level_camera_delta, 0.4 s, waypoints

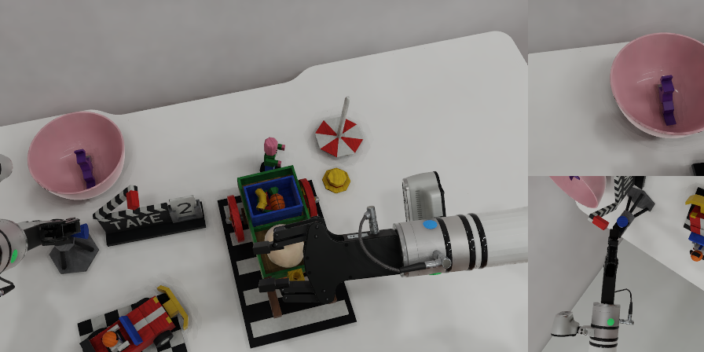R 6 558 183, -99 13 -8, 14 62 -77, 36. L -298 690 282, -4 86 50, 100 -1 8, 58. Camera 804, 0 89 46, 100 0 0

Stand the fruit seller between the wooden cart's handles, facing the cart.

R500502506507498495501 L500488494500500500502
